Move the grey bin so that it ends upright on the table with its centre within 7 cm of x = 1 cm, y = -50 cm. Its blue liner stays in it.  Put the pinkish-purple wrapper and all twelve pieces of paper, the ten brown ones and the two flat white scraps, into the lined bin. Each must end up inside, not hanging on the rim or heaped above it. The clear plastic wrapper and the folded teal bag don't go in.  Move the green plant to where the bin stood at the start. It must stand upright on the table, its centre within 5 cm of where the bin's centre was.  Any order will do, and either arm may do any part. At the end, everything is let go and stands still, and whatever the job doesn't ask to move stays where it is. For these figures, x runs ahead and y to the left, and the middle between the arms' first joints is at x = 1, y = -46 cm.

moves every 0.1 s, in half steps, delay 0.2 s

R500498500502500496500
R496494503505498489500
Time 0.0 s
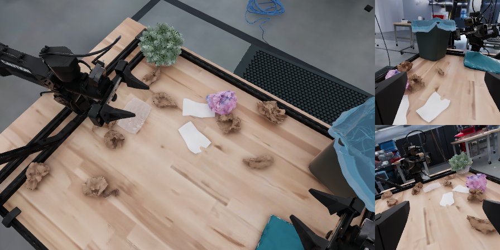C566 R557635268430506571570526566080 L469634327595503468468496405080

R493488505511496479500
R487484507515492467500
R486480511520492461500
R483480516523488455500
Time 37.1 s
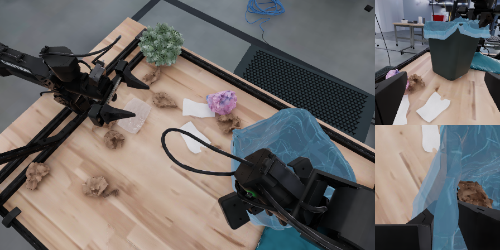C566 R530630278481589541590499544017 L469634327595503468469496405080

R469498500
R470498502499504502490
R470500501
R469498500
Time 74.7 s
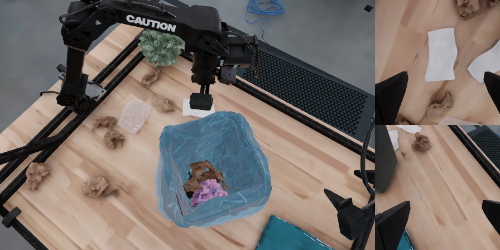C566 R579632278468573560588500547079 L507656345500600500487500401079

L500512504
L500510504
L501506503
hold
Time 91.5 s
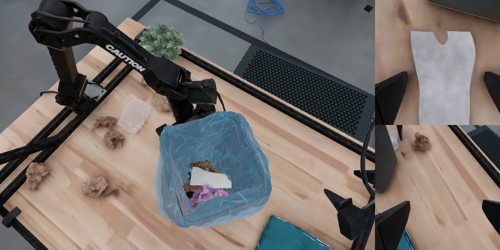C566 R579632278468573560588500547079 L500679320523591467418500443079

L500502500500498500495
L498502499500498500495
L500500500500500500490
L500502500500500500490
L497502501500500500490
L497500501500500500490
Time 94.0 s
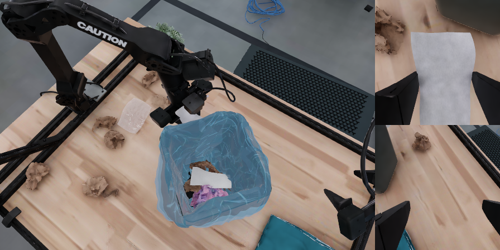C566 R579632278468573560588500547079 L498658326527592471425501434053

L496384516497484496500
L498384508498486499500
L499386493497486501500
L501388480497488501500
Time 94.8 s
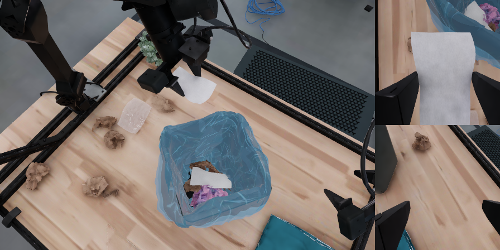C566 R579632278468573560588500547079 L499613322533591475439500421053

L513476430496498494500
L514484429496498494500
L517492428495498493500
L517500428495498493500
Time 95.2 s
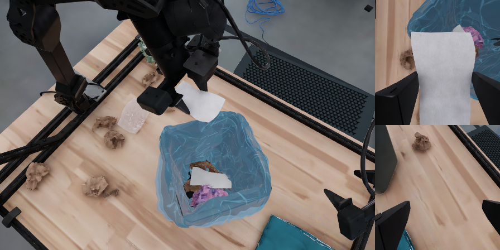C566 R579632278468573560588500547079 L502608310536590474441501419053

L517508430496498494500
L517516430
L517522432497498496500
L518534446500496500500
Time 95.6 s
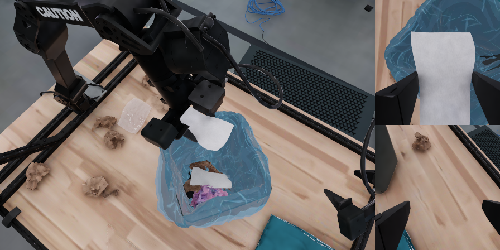C566 R579632278468573560588500547079 L506611293539588473442502419053

L520550456502496505500
L518552464503498508500
L512530477
L509524487501498503500
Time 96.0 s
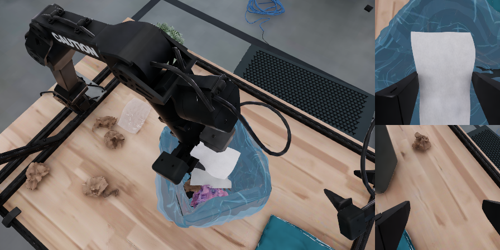C566 R579632278468573560588500547079 L509619285538589476444502417053

L508526493
L508530493501498503500
L505524494
L505516496499500502500
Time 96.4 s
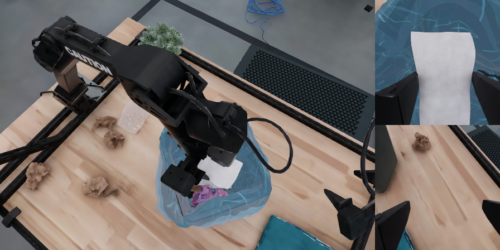C566 R579632278468573560588500547079 L511627282536590477445501417053

L505512496
L504508497499500502500
L502508496
L502506496
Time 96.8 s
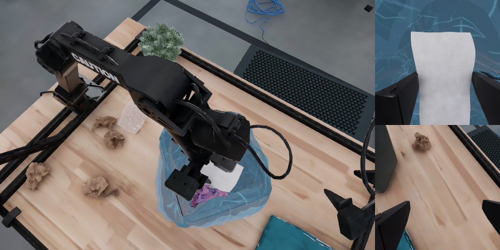C566 R579632278468573560588500547079 L512630282535591478445501417053

L502506496499500502500
L502506496
L502502496
hold
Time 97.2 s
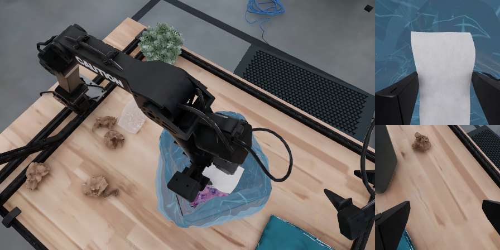C566 R579632278468573560588500547079 L513632281534592479445501417053

hold
hold
L498496499
hold
hold
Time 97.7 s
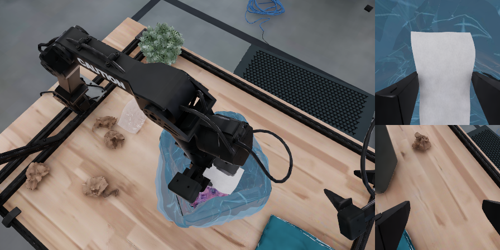C566 R579632278468573560588500547079 L513632281534592478445501417053

hold
hold
L500496500500500500527
L501496498500500500527
L490466506500500500517
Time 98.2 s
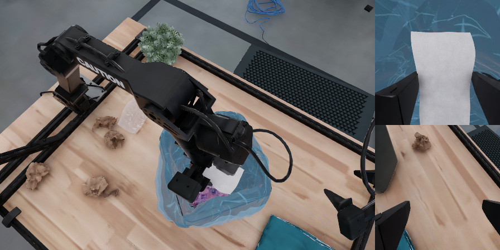C566 R579632278468573560588500547079 L513632281534591478445501417058

L478438511
L455426527
L436428537
L433452544498498504500
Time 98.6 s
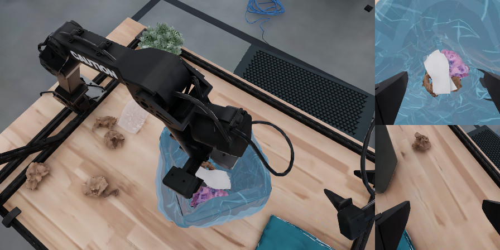C566 R579632278468573560588500547079 L510624283534591478445501417079

L439474545497496505500
L444486543499496506500
L442494543498496508500
L441502546498496508500
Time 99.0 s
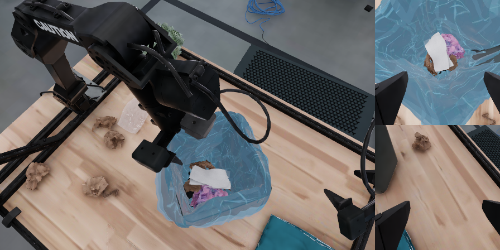C566 R579632278468573560588500547079 L496614293533592478447498415079

L441508546498494508500
L441514542498496508500
L440518539497498510500
L440522539499498511500
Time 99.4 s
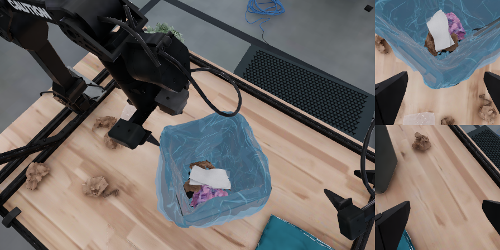C566 R579632278468573560588500547079 L486614301529593477450495414079

L438522538499498511500
L435526534499500511500
L436526533500500509500
L437530531502502510500
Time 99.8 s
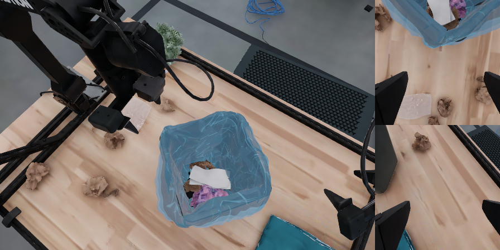C566 R579632278468573560588500547079 L474618308523594477452490413079

L436532528501502512500
L437534526501502512500
L440536526504502511500
L440540526505502512500
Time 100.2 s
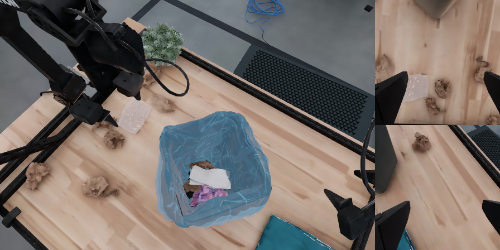C566 R579632278468573560588500547079 L461624314517596477452487413079

L440542526505502512500
L463526515502502505500
L466530514504502505500
L456540520508502506500
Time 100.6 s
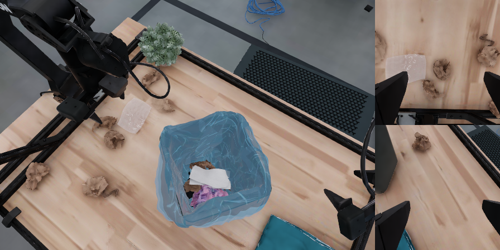C566 R579632278468573560588500547079 L449631320509597479452486413079

L448550527511502510500
L469530518506500505500
L469532516509504505500
L462542521512506506500
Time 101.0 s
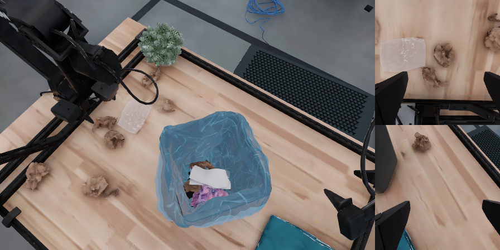C566 R579632278468573560588500547079 L441639324505599484451488413079

L456552525514508507500
L471534517509506505500
L478528511508506502500
L481528511508506502500
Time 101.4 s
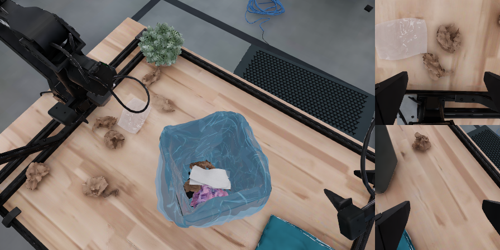C566 R579632278468573560588500547079 L435646327502600490448493415079

L481528511508506502500
L484524510508506502500
L487518507506504501500
L490514506504504500500
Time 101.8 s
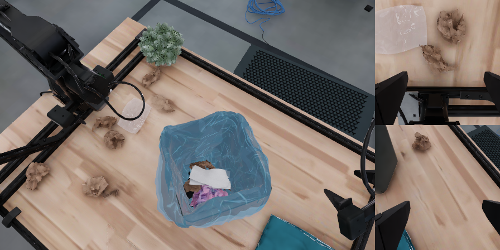C566 R579632278468573560588500547079 L431651329500600495445496417079

L493512505
L493510505504502502500
L494510504
L494510504504502502500
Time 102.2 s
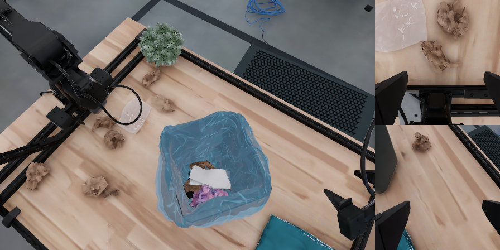C566 R579632278468573560588500547079 L429654330500600498443498418079

L494510504
L494506504503502499500
L496504503
hold
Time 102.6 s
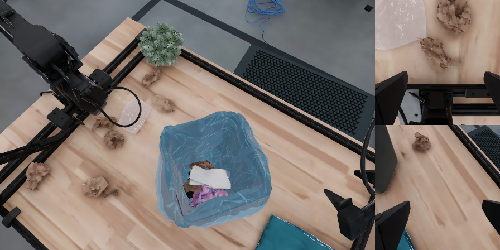C566 R579632278468573560588500547079 L428656331499600500442500419079

hold
hold
hold
L504520502501486503495
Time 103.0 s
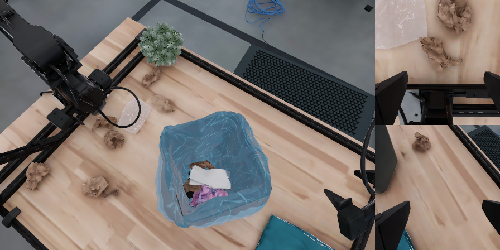C566 R579632278468573560588500547079 L428656331500600500442500418079

L510540503501472503495
L513558505500466500500
L512562504500470500500
L508548502500478500500
L504538500500490500500
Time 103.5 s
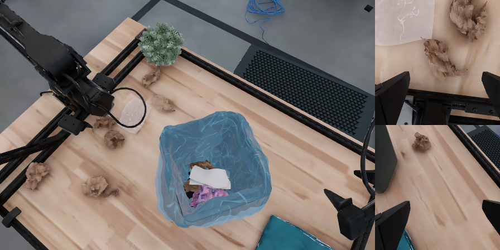C566 R579632278468573560588500547079 L430664332499600501457500410074

L502534501
L500532500
L500526500
L500522500
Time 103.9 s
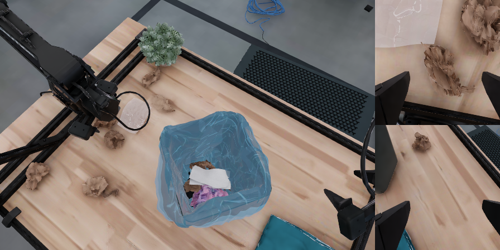C566 R579632278468573560588500547079 L431672332499600501463500407074

L500518500
L501514498
L501510498
L500510500
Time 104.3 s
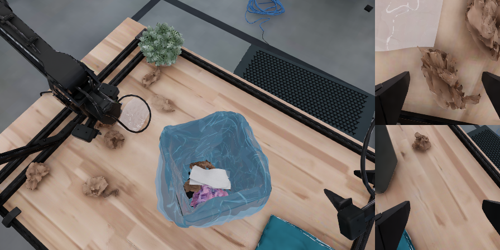C566 R579632278468573560588500547079 L431676332499600501463501407074

L500510500
L500510500
L500508500
hold
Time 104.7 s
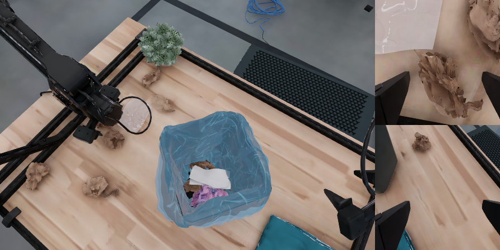C566 R579632278468573560588500547079 L431678332499600501463501407074

hold
hold
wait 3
L500500500500500500460
L498500499500500500460
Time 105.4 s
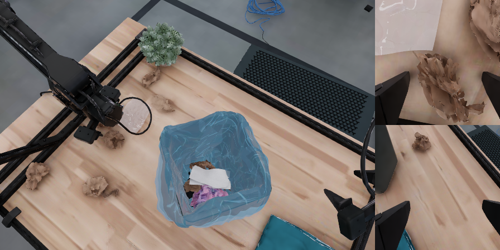C566 R579632278468573560588500547079 L431679332499600501463501407074

L500500500500500500460
L500500500500500500460
L500500500500500500469
L500500500500500500473
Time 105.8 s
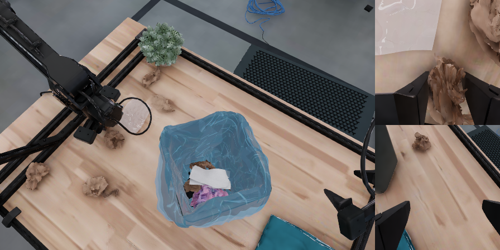C566 R579632278468573560588500547079 L431679332499600501464501407028

L500500500500500500473
L500500500500500500473
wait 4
L499472497498500495508
L496446495497500487500
L484416487485502490500
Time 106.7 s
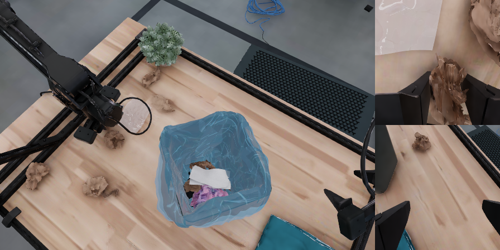C566 R579632278468573560588500547079 L431678331500600500463500407028

L476400481475504496500
L487410498471512496500
L501428521470518494500
L519458546478518482500
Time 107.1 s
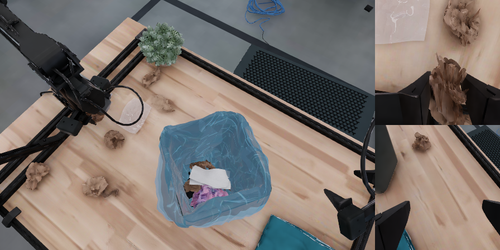C566 R579632278468573560588500547079 L428660329506599486461489408028

L529476557485512472500
L529490566497502467500
L527492570505494464500
L514498543505494478500
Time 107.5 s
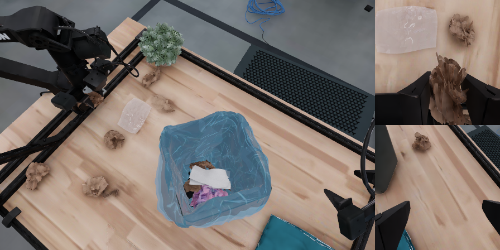C566 R579632278468573560588500547079 L433653340520594474451487414028

L510484516503486495500
L508468502499474506500
L508444466494474512500
L504432430487482516500
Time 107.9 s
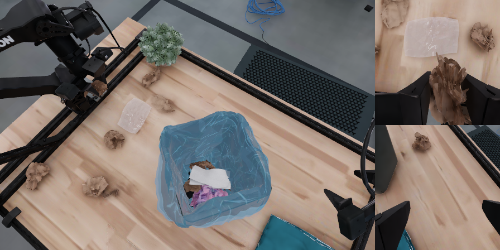C566 R579632278468573560588500547079 L436650345530593479460492409028

L494426410485492512500
L484426409483500507500
L472426414483512503500
L466424417481516502500
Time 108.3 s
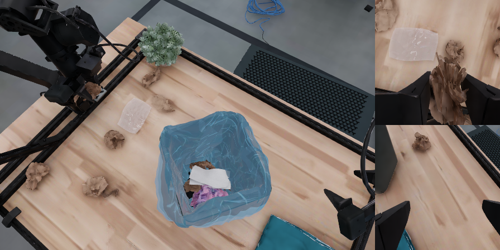C566 R579632278468573560588500547079 L435636329524593471466481408028

L467422425483524498500
L469422428484530496500
L487432442492536489500
L500442451497534485500
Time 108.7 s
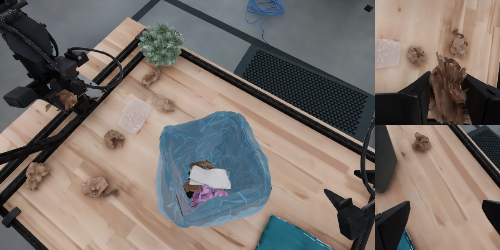C566 R579632278468573560588500547079 L429622316520589458454471416028

L526452462504532479500
L543460468507530477500
L560470479512524477500
L567478487515520479500
